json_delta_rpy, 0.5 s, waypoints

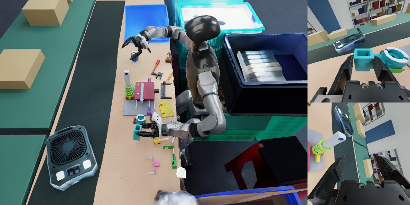R 353 -118 273, 74 60 -29, 49 -19 85, 68. L 303 248 122, 97 -14 -20, -19 -95 -24, 42. Camera 260 737 948, -3 -61 -79, -100 5 0

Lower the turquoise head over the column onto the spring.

{"right": {"position": {"x": -3.9, "y": -22.4, "z": -39.9}, "rotation": {"roll": 5.3, "pitch": -5.2, "yaw": -1.2}, "grip": 0.84}, "left": {"position": {"x": 44.3, "y": -33.2, "z": 30.9}, "rotation": {"roll": 1.3, "pitch": -0.7, "yaw": -10.7}, "grip": 0.00}}
